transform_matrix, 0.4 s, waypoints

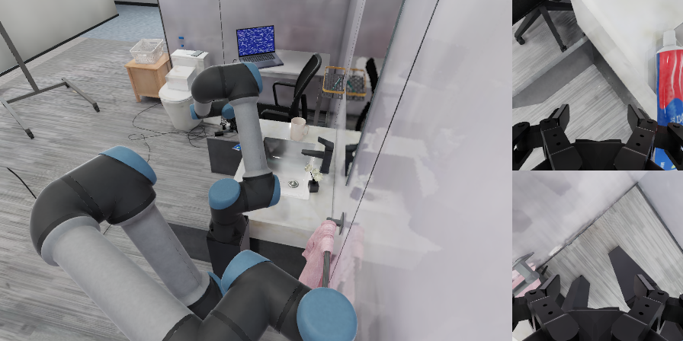R 324 -245 878, -1 0 -100, -64 -77 1, 85. L -159 933 575, 17 23 -96, 79 -61 0, 68. Camera 269 -397 1557, -16 70 -69, 97 23 0
right matrix: 0.770 -0.638 -0.014 0.324 -0.638 -0.770 -0.003 -0.245 -0.009 0.011 -1.000 0.878; gripper: 0.085
left matrix: 0.582 0.794 0.173 -0.159 0.761 -0.607 0.227 0.933 0.285 0.000 -0.958 0.575; gripper: 0.068

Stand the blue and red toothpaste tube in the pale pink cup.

left matrix: 0.575 0.813 0.095 -0.103 0.801 -0.582 0.140 0.830 0.169 -0.004 -0.986 0.612
